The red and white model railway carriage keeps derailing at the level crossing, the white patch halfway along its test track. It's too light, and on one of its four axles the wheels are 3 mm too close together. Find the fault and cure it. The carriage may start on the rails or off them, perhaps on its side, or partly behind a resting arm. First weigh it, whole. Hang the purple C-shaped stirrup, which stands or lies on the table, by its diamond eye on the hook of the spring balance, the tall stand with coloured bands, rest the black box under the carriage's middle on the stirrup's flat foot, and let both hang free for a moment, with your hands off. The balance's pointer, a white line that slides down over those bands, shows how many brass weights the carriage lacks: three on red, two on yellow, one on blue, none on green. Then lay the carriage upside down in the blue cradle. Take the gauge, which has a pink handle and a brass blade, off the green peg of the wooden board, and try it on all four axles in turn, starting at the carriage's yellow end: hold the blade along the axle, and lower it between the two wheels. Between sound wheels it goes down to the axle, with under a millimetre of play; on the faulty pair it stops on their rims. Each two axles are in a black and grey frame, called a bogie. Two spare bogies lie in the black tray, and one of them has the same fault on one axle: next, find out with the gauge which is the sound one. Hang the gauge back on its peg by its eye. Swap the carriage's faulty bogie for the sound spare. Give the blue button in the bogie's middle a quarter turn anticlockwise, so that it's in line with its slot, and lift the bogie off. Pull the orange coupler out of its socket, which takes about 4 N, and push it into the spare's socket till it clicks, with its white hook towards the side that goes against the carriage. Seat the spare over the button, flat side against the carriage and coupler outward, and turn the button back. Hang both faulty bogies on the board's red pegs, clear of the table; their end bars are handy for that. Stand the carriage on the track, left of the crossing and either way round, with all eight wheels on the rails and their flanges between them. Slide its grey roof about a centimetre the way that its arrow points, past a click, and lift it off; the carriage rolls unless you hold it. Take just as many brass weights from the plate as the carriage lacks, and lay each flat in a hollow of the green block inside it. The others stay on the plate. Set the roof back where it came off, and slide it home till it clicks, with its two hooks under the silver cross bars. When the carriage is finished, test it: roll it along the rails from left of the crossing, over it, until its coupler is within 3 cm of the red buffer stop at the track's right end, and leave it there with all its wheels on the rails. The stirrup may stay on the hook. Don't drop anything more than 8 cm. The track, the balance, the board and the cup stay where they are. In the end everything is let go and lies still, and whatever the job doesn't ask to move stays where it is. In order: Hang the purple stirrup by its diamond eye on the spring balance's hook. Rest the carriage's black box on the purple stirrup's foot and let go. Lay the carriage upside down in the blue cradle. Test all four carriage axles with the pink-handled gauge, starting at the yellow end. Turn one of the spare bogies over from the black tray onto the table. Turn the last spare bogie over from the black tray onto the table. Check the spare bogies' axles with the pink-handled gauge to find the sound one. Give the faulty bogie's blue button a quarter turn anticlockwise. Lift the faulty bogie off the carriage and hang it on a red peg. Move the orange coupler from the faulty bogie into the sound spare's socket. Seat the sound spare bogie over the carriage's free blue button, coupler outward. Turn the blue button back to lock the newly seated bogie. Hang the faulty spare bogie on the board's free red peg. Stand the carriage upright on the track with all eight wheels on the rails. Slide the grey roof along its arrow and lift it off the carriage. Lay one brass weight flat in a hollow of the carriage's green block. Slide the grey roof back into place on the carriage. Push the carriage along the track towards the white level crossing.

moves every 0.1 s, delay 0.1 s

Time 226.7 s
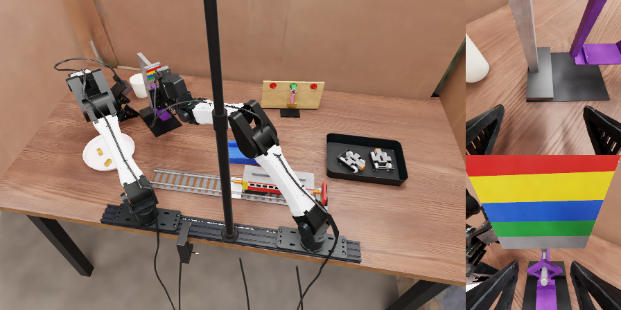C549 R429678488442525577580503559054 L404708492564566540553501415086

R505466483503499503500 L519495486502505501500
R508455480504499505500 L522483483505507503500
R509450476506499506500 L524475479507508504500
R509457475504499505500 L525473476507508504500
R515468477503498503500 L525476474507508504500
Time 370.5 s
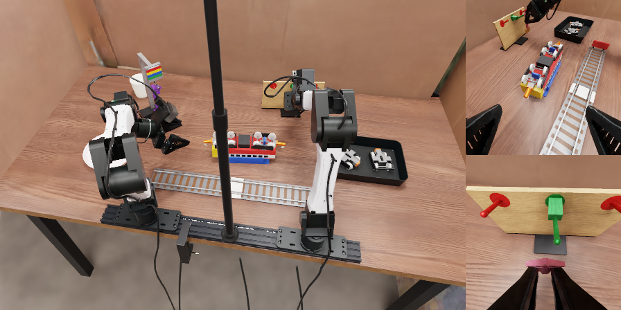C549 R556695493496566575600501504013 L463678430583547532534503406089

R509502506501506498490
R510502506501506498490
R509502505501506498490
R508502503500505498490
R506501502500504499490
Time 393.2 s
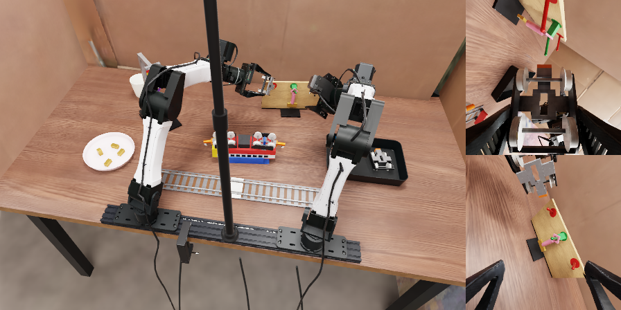C549 R568677473450554568540445573084 L530675485591541509532419549064

R541502484485523499500 L494497510523496520490
R539505486486522499500 L494506511520496521490
R538506489487521499500 L494515512517496521490
R531504492490517499500 L496515511513497517490
R533505490488518499500 L494517511513496519490
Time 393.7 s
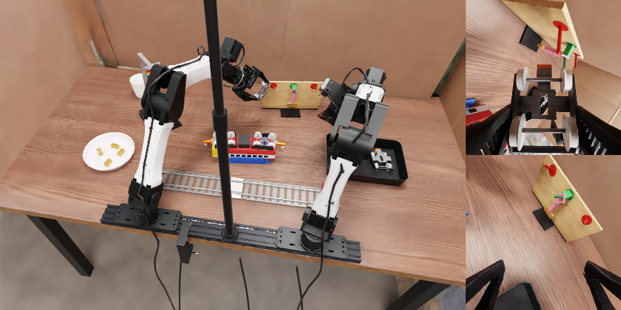C549 R579683468464567565556460573084 L528681486578560519551423539064

R537507487486520499500 L493519511513495521490
R542511485484522499500 L492521510513495524490
R544513484483523499500 L491520511514495525490
R544513483483523499500 L489519512515494525490
R544512483483523499500 L488519513515494526490
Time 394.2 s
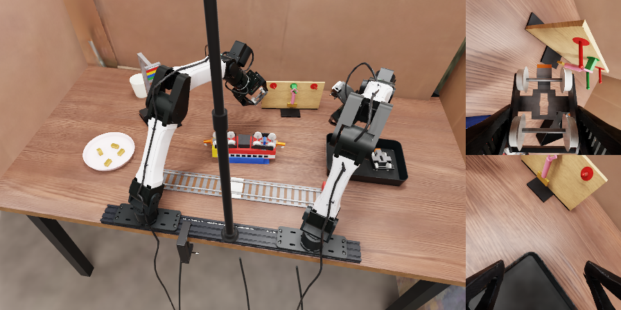C549 R592688462478581554574477564084 L525690487556577530570436532064

R543512483483524499500 L487519513515493526490
R543512483483524498500 L486520513515493526490
R543512482483523498500 L485519512514493527490
R543512481483523498500 L484519512514493527490
R544512480483523498500 L484517513515493527490
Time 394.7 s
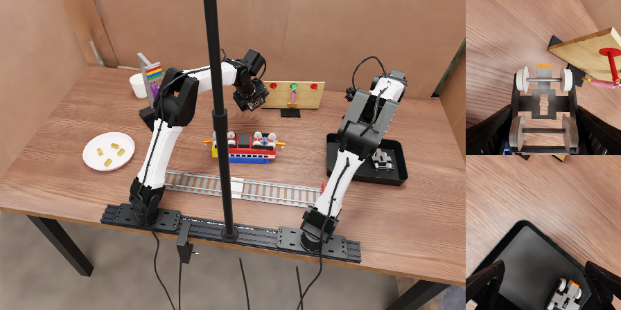C549 R604693456488591539587491549084 L521697488531585542584455529064

R543512480483523498500 L484516512515493527490
R543511480483523497500 L484515512515493527490
R542512479483523497500 L484514511515493527490
R542512479482523497500 L483515511515493527490
R541512479483523497500 L483514510515493526490
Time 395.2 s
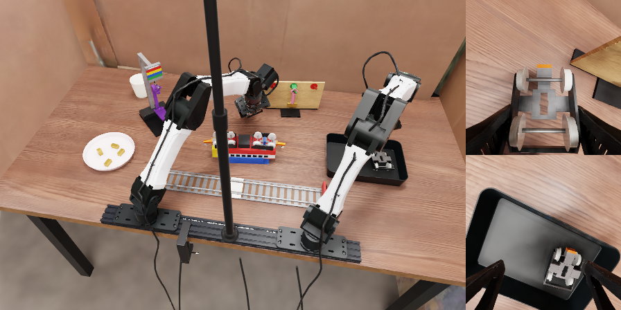C549 R619699448494599516597502524084 L517707489499583555594482529064

R533509485488517496500 L486507510512494520490
R527510487491514496500 L487508508510495516490
R522511488492512497500 L490508507509496513490
R519513489492510497500 L492510506508497512490
R518513489493509498500 L494513504507497511490
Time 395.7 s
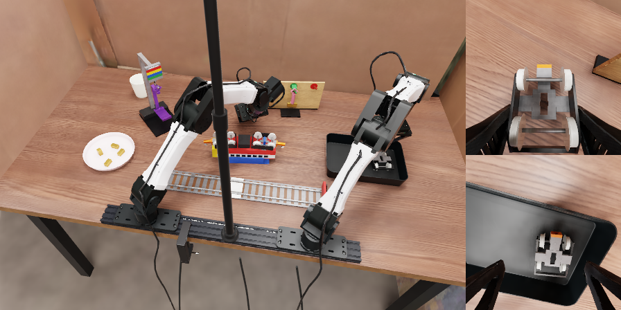C549 R627704446497600506600502509084 L513712491482577561595496532064

R515509490494508497500 L495509503506498508490
R512507493497506497500 L496505504505498506490
R510506494498504497500 L497503503504498504490
R507508494498503498500 L497506503504499504490
R506511493497503499500 L498507503504499503490
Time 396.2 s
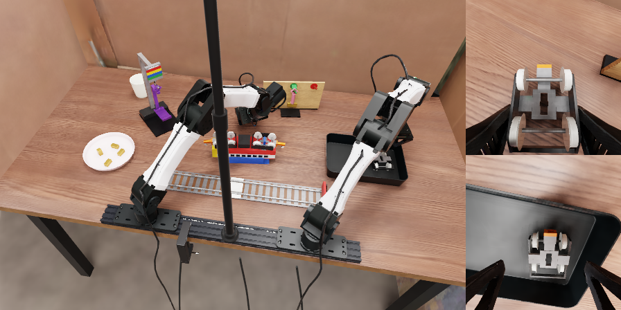C549 R630707445498600502600502503084 L513715491478574563594499533064

R505514491497503500500 L497509501503499504490
R504515491496503500500 L494511499501499505490
R503513490496503500500 L494511498501499506490
R503511490496503500500 L494510498501499506490
R503509490496503500500 L494509498501499505490
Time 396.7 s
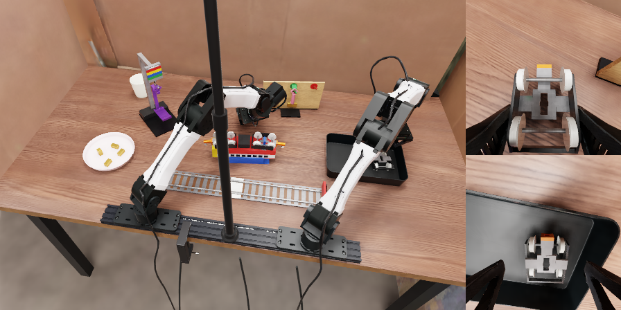C549 R630709446499600503600501503084 L514716493479574565594497533064

R503509490496502500500 L494507499501499505490
R503509490496502500500 L494507499501499505490
R503507491497502500500 L495507498501499504490
R502505494 L496505498501499503490
R501502497 L499502499
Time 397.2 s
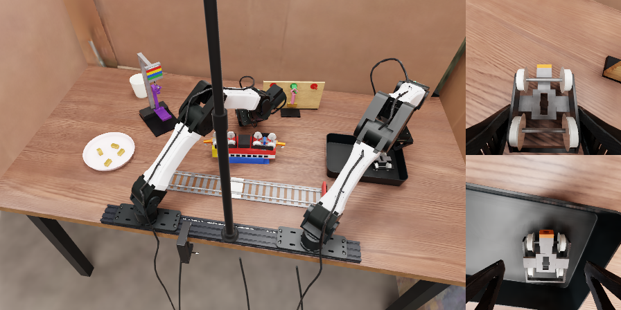C549 R631711443499600500600501501084 L513718492476572565594501534064

hold
hold
hold
hold
hold
R500498501
R500498501
R500498501
R500498501
hold
R500498501
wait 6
R500507500
R500515499
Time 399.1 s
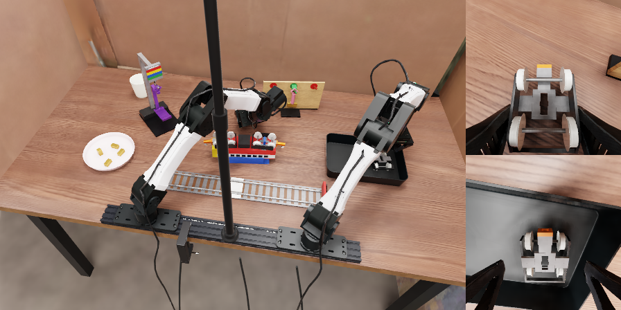C549 R631712443499600499600501501084 L512718492475572565594502534064

R498519497
R496518496
R497516497
R498515498
R498515497
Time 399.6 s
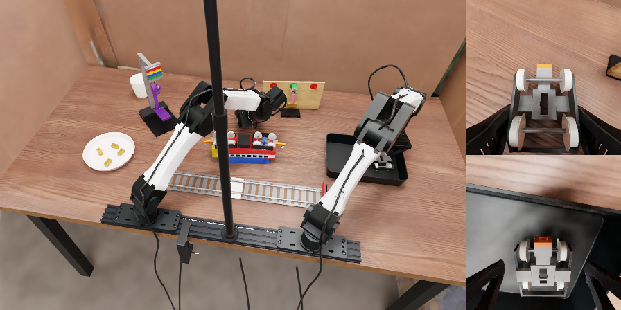C549 R632717444501600501600499501084 L512718492475572565594502534064

R498514497
R497515497
R496517498497499501500
R495518498497499502500
R496516497497500502500
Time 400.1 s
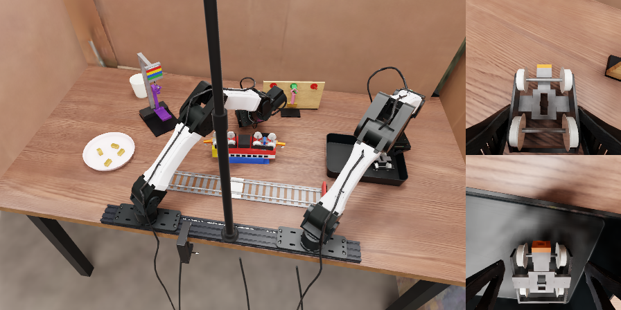C549 R632719444501600502600499501084 L513718492475572565594501534064

R496515496497500502500
R496512497497500502500
R496512497497500502500
R496512497
R496511497
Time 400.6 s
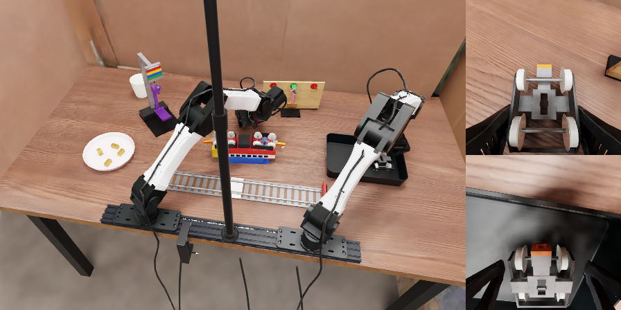C549 R632720444501600501600499501084 L513718492476572565594501534064

R496509497
R497505498
R498503500
hold
hold
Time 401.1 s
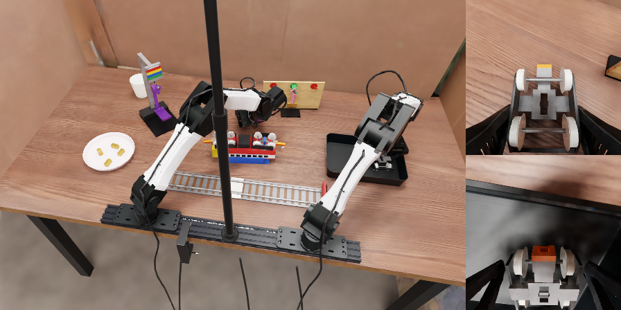C549 R631722443500600499600500500084 L513718492476572565594501534064

hold
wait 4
R500500500501500500460 L500502500
R500500500501500500460 L499505500
R501485503502500499460 L499507500
R502470506504499498460 L498509499
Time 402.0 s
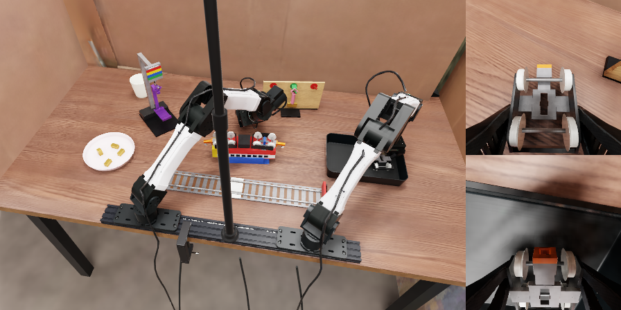C549 R631722443500600499600500501064 L513718493477571566594499534064

R504458510506499497460 L497511498
R507445512508499495490 L497512497
R508437513509499494490 L496512497498501501490
R501433514511502494490 L496511497
R495431517514505494490 L494511495497500503490
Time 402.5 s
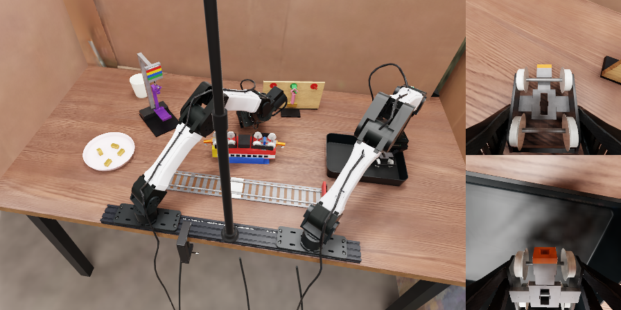C549 R630713442498600497600502500064 L515719494478571567594497534064

R481445519518510497490 L492511494497500504490
R470459522521514500490 L492510494497500504490
R461470520522516504490 L493508495497500503521
R457476520522517507490 L493508495497500503521
R460476520521516509490 L495493492499500501518
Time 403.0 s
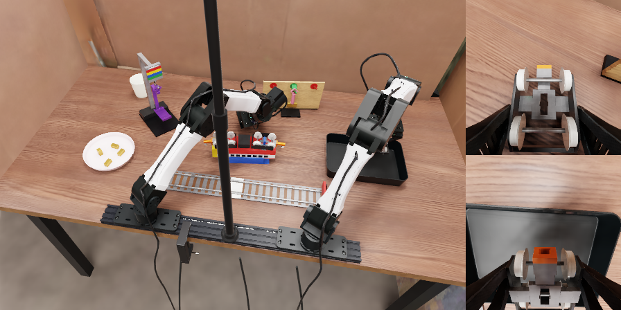C549 R620703449501598517599501486064 L514720493478571566594498534084

R463473519520515510490 L499478489500500500500
R470473516518512509490 L502468489502500498500
R467473517519512511490 L509456489504500495500
R463472520521513512490 L510450487505499494500
R457470522522513515490 L508448482505499494500
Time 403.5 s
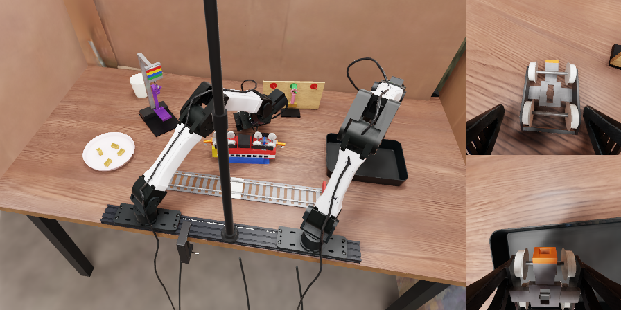C549 R608700455497593537595515472064 L513717487475573563594504533084

R454469522522512517490 L508446479505499494500
R458470519519510518490 L496449478503501490500
R461472517517509519490 L483454477501502486500
R467474514515507517490 L477462480499503485500
R464473515515506519490 L476465479497505483500
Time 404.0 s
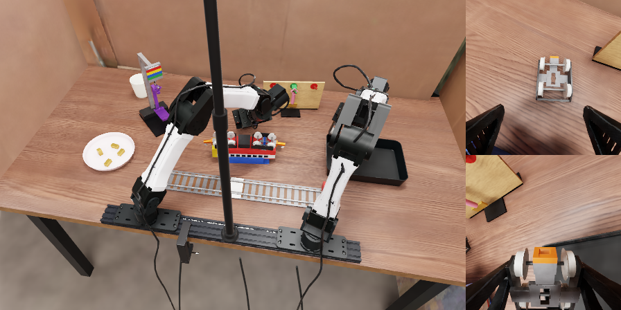C549 R595695462488582556587536466064 L512705478482574564595496531084

R460470517516505521490 L473468479496507481500
R468472513513503517490 L481475484496506485500
R466472512513502519490 L487474488496508483500
R464471515514502520490 L490475490495509480500
R469473510511501516490 L491481491495508485500
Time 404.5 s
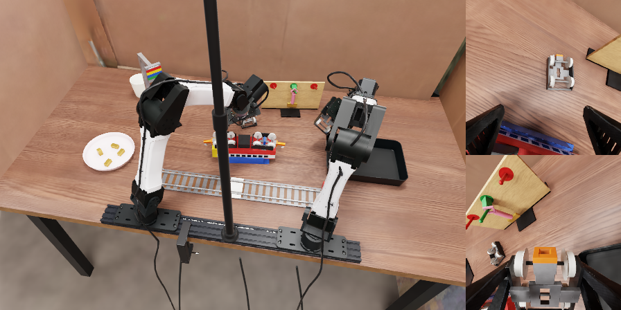C549 R582691470476568570574559468064 L503697471503579561593476526084

R465479510508499520490 L494475493496509483500
R464482514509499522490 L496475493496511480500
R457479517509497525490 L493473493495512477500
R453481516507495528490 L494469494495512475500
R466486509503496522490 L501476493496511481500
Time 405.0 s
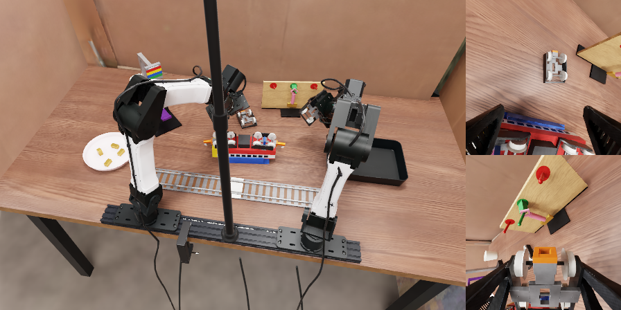C549 R568686477461550577558578478064 L498690470526579555587456522084

R467488508501495522490 L503477492496512481500
R464485511503494523490 L502476492496513479500
R470486509502494519490 L500478494497510483500
R470484508500492519490 L502474494498510482500
R471476513503492518490 L504474493498511481500
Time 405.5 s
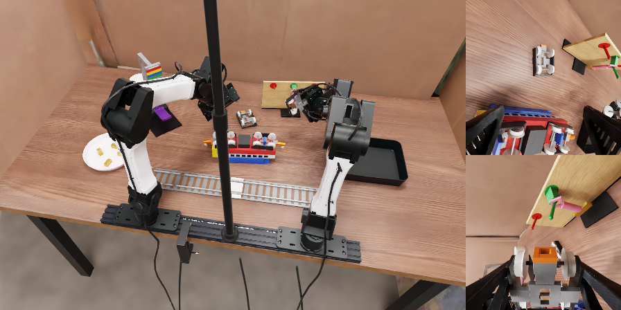C549 R557684481447538576539590482064 L496686470545576547579441519084

R472470515505492516490 L501474494499510482500
R466469516504489518490 L500471494498511480500
R463467519504487520490 L501468494498512477500
R472472514503489516490 L502472494499511481500
R469474512500487517490 L504469497498511479500
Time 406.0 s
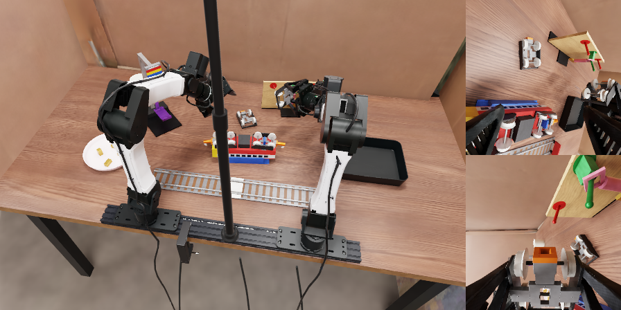C549 R544680487433523570520597487064 L494681471564566540565426518084

R467471514500486518490 L506466501498512477500
R472472513501488514490 L505469503499509481500
R469474511498486514490 L506469503498510480500
R467472513498484515490 L505467503497511477500
R474473511501487512490 L503469503499509480500
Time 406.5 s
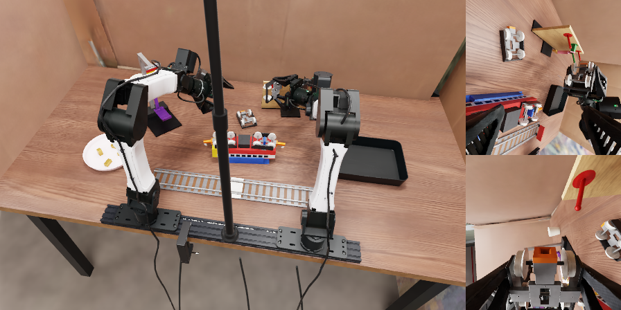C549 R533676493421511560503599485064 L494676473579553531550415517084

R470475510498485512490 L504469504498510479500
R467474512496482512490 L506467505497512477500
R474475510499485509490 L504471504498510482500
R476476506499486508490 L507472510497510481500
R478477506499487507490 L512468518497511478500
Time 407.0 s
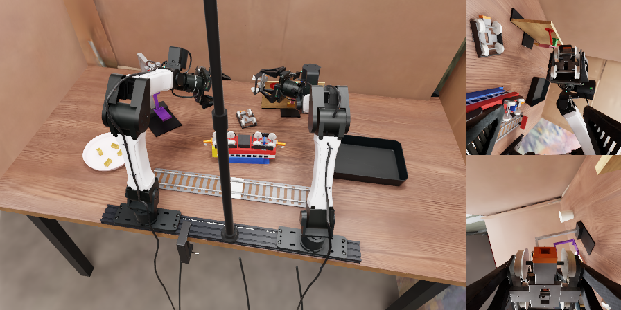C549 R522674497411504546493597479064 L495672476590537523534408518084

R485478505500490505490 L516473521496511479500
R490481500501493503490 L517481514493510483500
R497482497503496502490 L517483508494509487500
R499481499504498501490 L516482505495508489500
R500483499504498500490 L514482504497508491500
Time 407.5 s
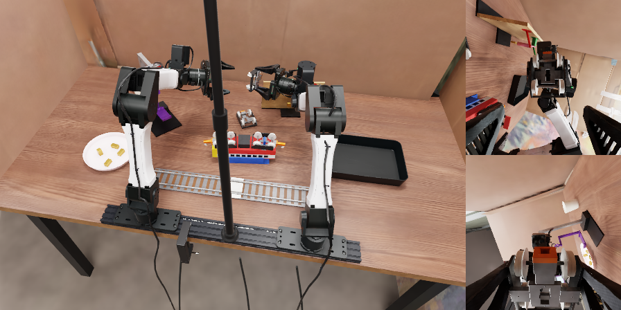C549 R517672498408500539489596474064 L500668486597519516516403519084

R500484499504498500490 L512484499497507493500
R500484499505498500490 L511486497499506495500
R500483499505498500490 L511486497500505496500
R500483499505498500490 L512487498502504497500
R500484499505498500490 L512488498502504497500
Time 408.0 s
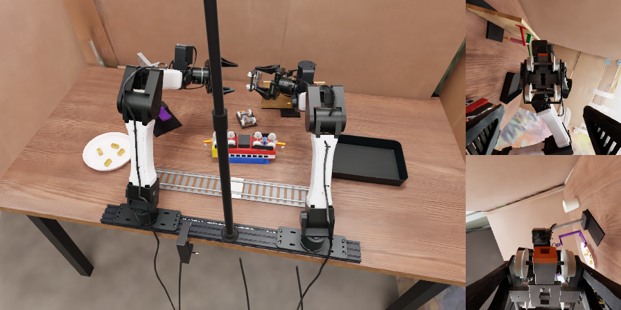C549 R517672498408500539489596473064 L504668487598515513511403523084

R500485500504499500490 L512488499502503497500
R501488500503500500490 L510488500502503497500
R501491500 L507488500503502498500
R501492500 L505488500503502498500
R501493500 L503487500504502498500
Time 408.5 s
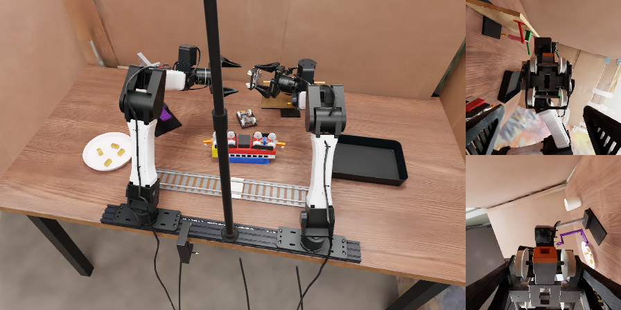C549 R517670498407499538489596475064 L506668487598514511511404524084

R501493500 L503487500504502498500
R501494499 L503487500504502498500
R501494499 L503489499503502499500
R501496500 L502493498
L501496498
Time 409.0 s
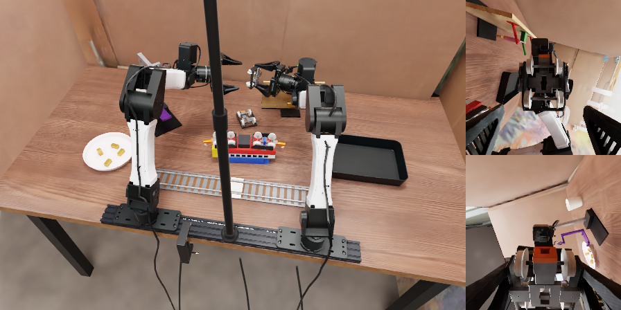C549 R517668498407499538489596476064 L507666488599512511510403521084

L500498498
R501502501 L500498498
hold
hold
hold
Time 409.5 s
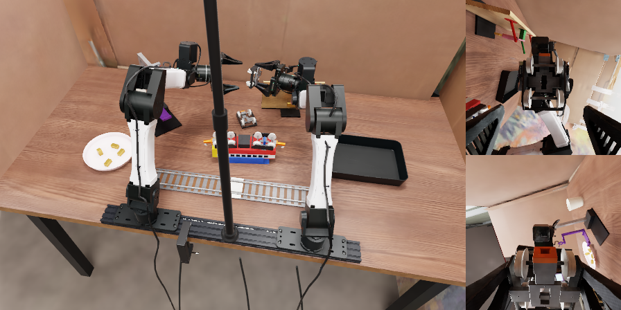C549 R517668497407499538489597476064 L507665487599512510510403521084

hold
hold
L508500500
L515500500
L521502501500501499500
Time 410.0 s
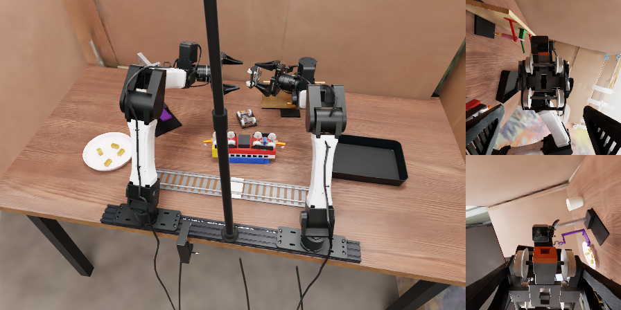C549 R517668497407499538489597476064 L509665486599512509510402520084

L520505504
L515510506497499501500
L511510507496498501500
L510507507497497501500
L509507506497497501500
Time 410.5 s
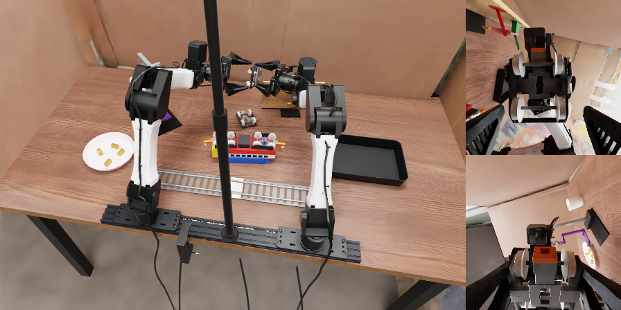C549 R517668497407499538489597477064 L516665486599511506510402518084

L508507506498497501500
L507507507498497501500
L508507507498497501500
L507507507498497500500
L505507506498497500500
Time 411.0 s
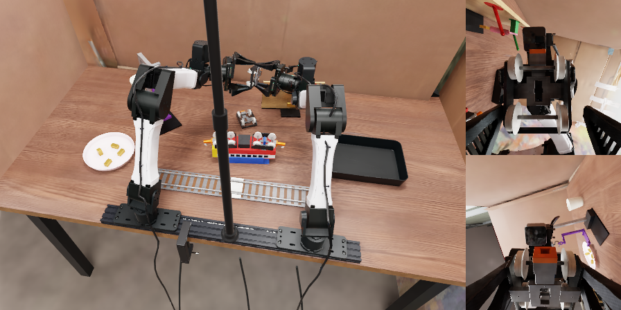C549 R517668497407499538489597477064 L519665486599511506510402518084

L502508506497497501500
L500508506497497501500
L500507506498497501500
L500507506497497501460
L500506505498498501460
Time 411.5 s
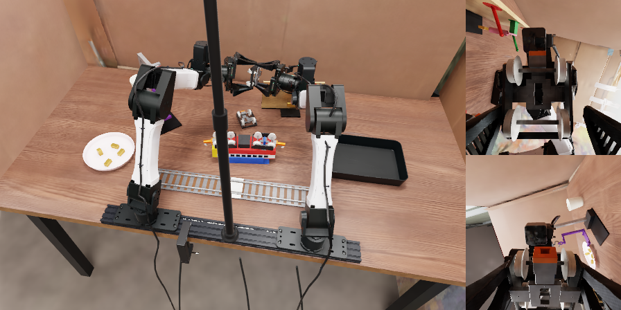C549 R517667498407498538489597477064 L520666487599511507510402519074

R500503499 L500502503499499500460
R500503499 L500502503499499500460
R500503499 L500502503499499500460
R500503499 L500502502
R499503499 L499501502
R499503499 L499501502
R499503499 L499501501
R499502499
R499502499
R499502499
R499502499
R499502499
R499502499
hold
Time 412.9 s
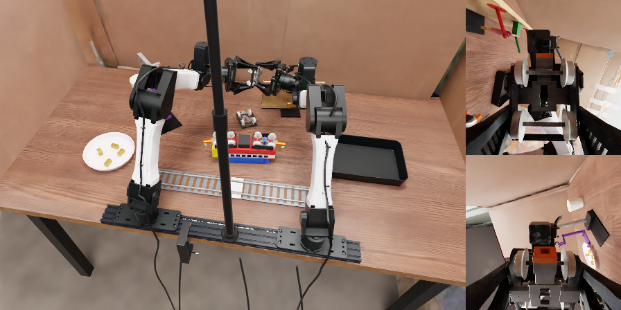C549 R518667498408499538489597477064 L520667487599511506510403520064

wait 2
R499501499500499500521
R499501499500499500521
R499501499500499500518
L500500497
L500500496503502500490
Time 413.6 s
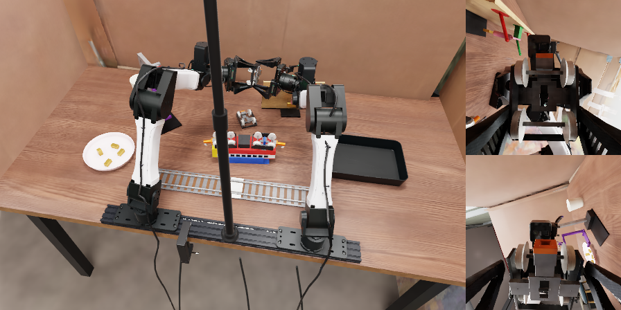C549 R518667498407499538489597476084 L520667489599512509510403523064

L500500496503502500490
R513496494501501499500 L500500497503502500490
R526492488502502499500 L500500497
R526489488503502499500 L500499497
R535485487505502498500 L500499497
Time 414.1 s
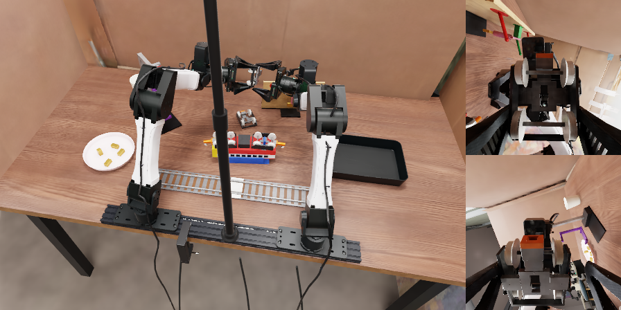C549 R519670495407500537489596474084 L520667488599512508510403521064

R538489485505502496500 L500499498
R535487489509504489500
R532483495515506483500
R525479499523506476500 L493495500502498504490
R522475503528506471500 L486491501505496509490
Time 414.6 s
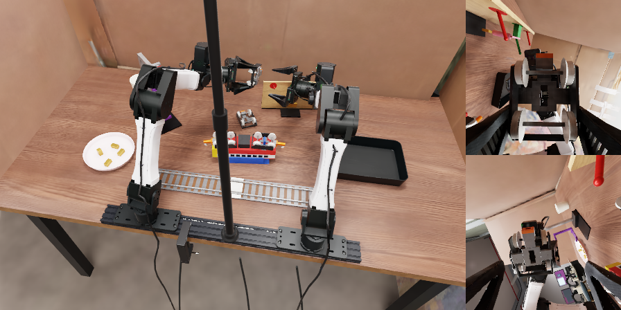C549 R534673490410512542496594465084 L520668487599514507512403522064

R521475507531507468460 L483494504509493514490
R522478510531508467460 L480487511516491517490
R517489508526507467476 L483487513519492519490
R513499504520507469495 L486492512519493520490
R516498505519507469500 L486498513518492521490
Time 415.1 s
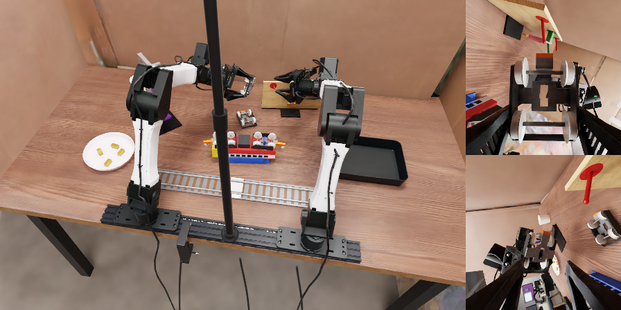C549 R537674489418529549523596482042 L514676485593536510532409528064

R517497505517508470500 L484501514517492523490
R517499504515508470500 L482500515515491523490
R518502503514508470500 L483499515515492524490
R519502503513508471500 L485506514513492524490
R519500503512508472500 L485514514510493524490
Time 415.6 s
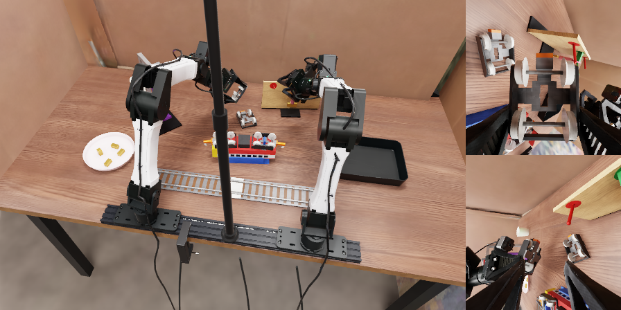C549 R542676490436546562555583496041 L507686487574564521559423525064

R517497504510507478500 L487512513508494519490
R517497504510507477500 L486511514508493519490
R518499503510507475500 L484514513507492522490
R519500501510507472500 L482517512507491525490
R521500502510507471500 L481518513507491526490
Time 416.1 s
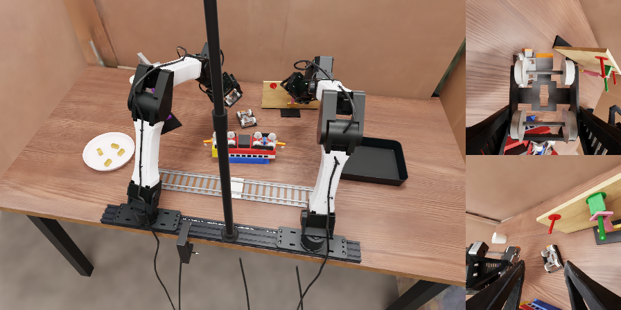C549 R546679491454554571575566499041 L501693488554579529575439525064

R522501502509507470500 L478520514507491527490
R523502502508507469500 L477520514507490527490
R523513502504506469500 L476519514507489527490
R523522502501505469500 L476518513507488527490
R523516506501503468500 L476517513508488527490
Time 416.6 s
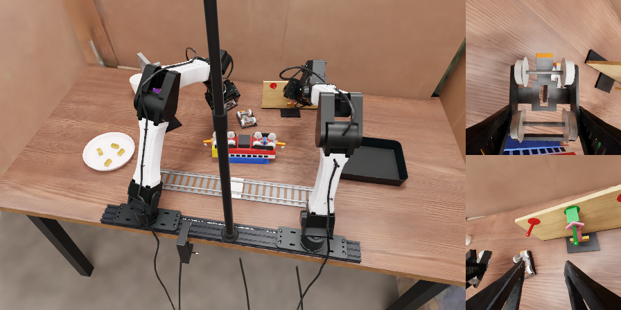C549 R551684491476560576592539499041 L494702489525590534588464530064

R522511510500502468500 L475516513508488528490
R521518515499501470500 L474516513508488528490
R519521519498501473500 L475514513508489526490
R516514519499501479500 L479509512507490520490
R513504519501501485500 L483508510507492515490
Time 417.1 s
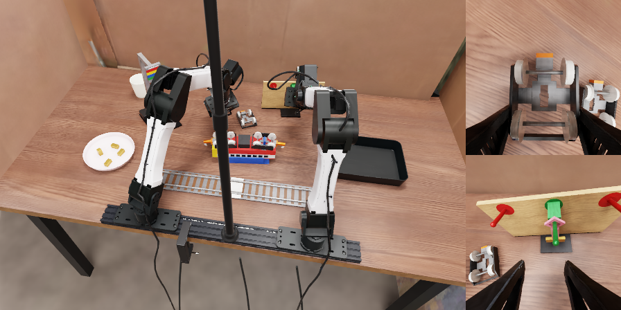C549 R556695493495568573600509499041 L487711489494592538593491536064

R511496519503501490500 L487507509506493512490
R508495519504501493500 L490509507505494510490
R507497517503501495500 L492511505504495509490
R506497515502501495500 L493510505504496508490
R506496514502501496500 L493508504504496507490
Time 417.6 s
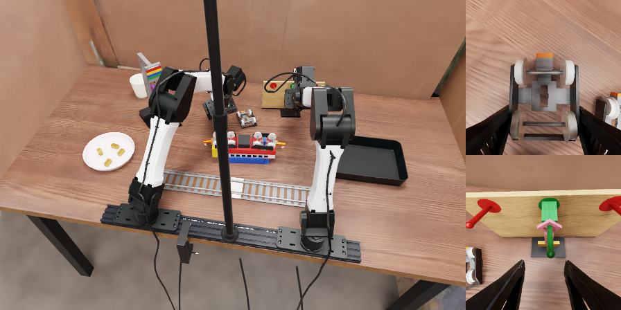C549 R557697497498568574600503500041 L485715491485590540592498539064

R505493511503501496500 L494509504504496506490
R505492508502501497500 L495511503503497505490
R505491505502501497500 L495513502503497504490
R505492505502501497500 L494512500502497504490
R505492505502501497500 L493510499501497505490
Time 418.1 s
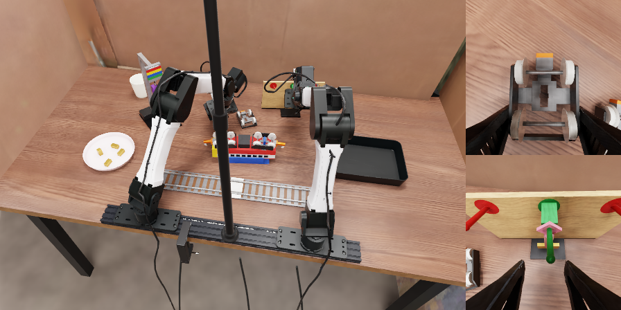C549 R557697497498567574600502500041 L485717493485589544592497539064

R505492505502501497500 L493508499500497505490
R505492505502501497500 L494507500501497505490
R505492505502501497500 L494505500501497505490
R505492505502501498500 L494504500501497505490
R504492505 L495503500501497504490
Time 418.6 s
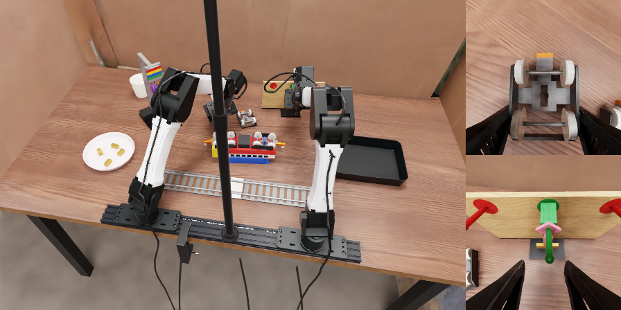C549 R558697497499567574600501500041 L484718492482588543592499540064

R503494504 L497501500501498502490
R502497502
R502499501
hold
hold
